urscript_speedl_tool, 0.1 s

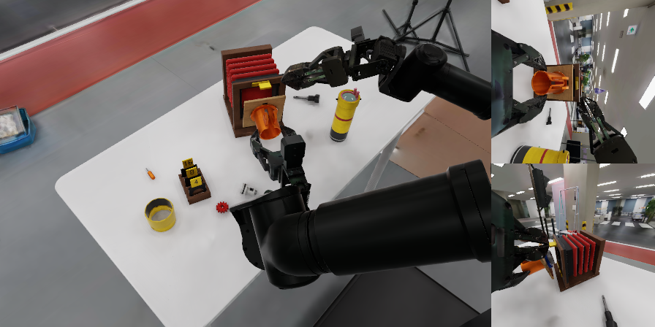R 103 581 764, -85 47 24, 46 88 -10, 0. L 61 685 684, -23 8 97, 97 -1 23, 62. Camera 789, 0 77 63, 100 0 0

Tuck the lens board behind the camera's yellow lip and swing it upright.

speedl(in_tool([-0.004, 0.034, 0.020, -0.08, 0.00, 0.06]), a=5) # right
rq_move(255) # right
speedl(in_tool([-0.003, 0.002, -0.003, 0.00, 0.00, 0.00]), a=5) # left
rq_move(200) # left
